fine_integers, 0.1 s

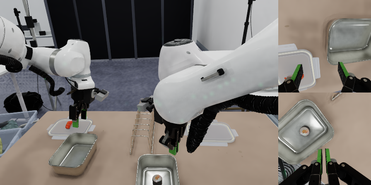R 351 -128 128, 9 -1 -100, 80 -59 8, 10. L 565 257 94, -14 15 -98, -98 9 15, 79. Camera -138 -65 557, 90 7 -42, 5 -100 -5
35143,-12770,12774,27597,13954,1235,1006,56534,25716,9419,20926,-23181,-3175,7947

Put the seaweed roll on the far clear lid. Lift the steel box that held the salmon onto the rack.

33939,-10528,12563,28061,13388,732,1021,55615,24835,9294,20640,-22982,-2837,7955
